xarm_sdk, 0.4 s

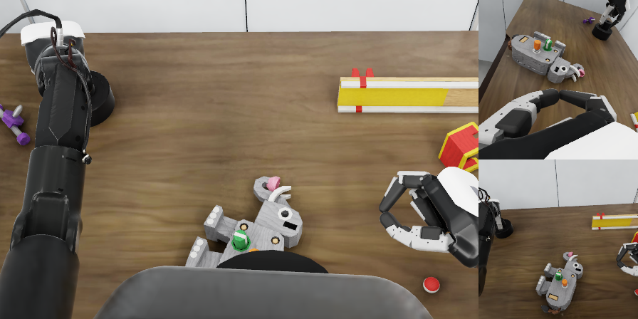R 365 -145 118, 16 88 -46, 96 -4 27, 0, tips -5 135 174, -4 152 172, -14 122 115, -33 124 111, -52 127 109. L 643 307 55, 0 0 -100, 96 28 0, 45, tips 10 109 183, 8 173 178, 17 123 114, 36 124 110, 55 127 108. Camera -5 -6 864, 52 5 -85, 0 -100 -6
right.set_servo_cartesian([365.0, -145.4, 118.2, 149.7, -58.1, 114.1])
right.set_gripper_position(0)
right.move_thumb(-4.8, 134.8, 174.3)
right.move_index(-3.9, 151.8, 172.3)
right.move_middle(-14.1, 122.2, 114.7)
right.move_ring(-33.3, 124.1, 111.3)
right.move_little(-52.2, 127.4, 108.8)
left.set_servo_cartesian([643.1, 306.8, 55.5, -179.9, -0.1, 106.2])
left.set_gripper_position(360)
left.move_thumb(9.5, 108.8, 182.9)
left.move_index(7.8, 172.7, 178.0)
left.move_middle(17.2, 123.4, 114.3)
left.move_ring(35.6, 123.9, 110.3)
left.move_little(54.9, 127.1, 107.5)

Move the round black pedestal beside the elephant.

right.set_servo_cartesian([364.9, -145.4, 117.9, 150.0, -58.2, 113.8])
right.move_thumb(-4.8, 134.4, 174.6)
right.move_index(-3.9, 151.4, 172.0)
left.set_servo_cartesian([643.9, 292.5, 87.6, -179.5, 0.1, 103.0])
left.set_gripper_position(198)
left.move_thumb(9.5, 108.3, 183.0)
left.move_index(7.8, 173.1, 178.1)
left.move_middle(17.1, 123.4, 114.3)
